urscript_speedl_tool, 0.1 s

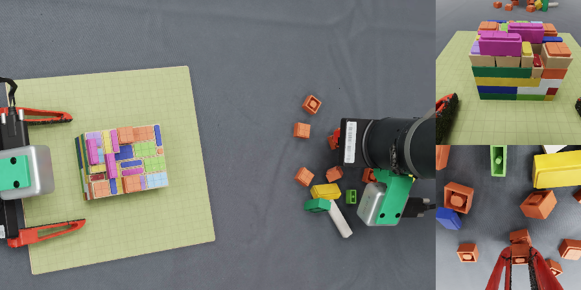R 452 675 112, 0 98 18, -100 0 -2, 15. L 130 695 60, 93 34 15, 16 0 -99, 98. Camera 704, 39 91 12, 92 -39 0

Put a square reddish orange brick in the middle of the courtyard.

speedl(in_tool([0.005, -0.003, -0.019, 0.03, 0.05, 0.02]), a=5) # right
rq_move(255) # right
speedl(in_tool([0.000, 0.000, 0.000, 0.00, 0.00, 0.00]), a=5) # left
rq_move(0) # left
